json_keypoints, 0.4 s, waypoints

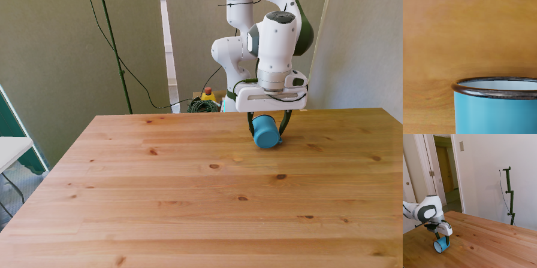R 472 19 50, 1 0 -100, 0 100 0, 84. Camera 1097 -179 480, -83 -1 -56, 2 100 -5
{"arm": {"points": [471.4, 19.1, 170.4, 472.1, -32.7, 50.4, 472.2, 71.4, 50.5]}}

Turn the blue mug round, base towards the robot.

{"arm": {"points": [475.6, 17.9, 165.1, 475.7, -34.1, 45.0, 476.0, 70.3, 45.2]}}
